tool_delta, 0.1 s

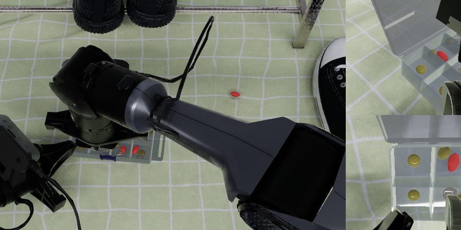R -94 682 269, -4 100 3, 99 4 -10, 10. L -148 684 256, 64 45 62, 70 -1 -72, 0. Camera 714, 2 91 42, 100 -2 0

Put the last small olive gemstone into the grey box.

R498495494503501500490 L495497503501498499500
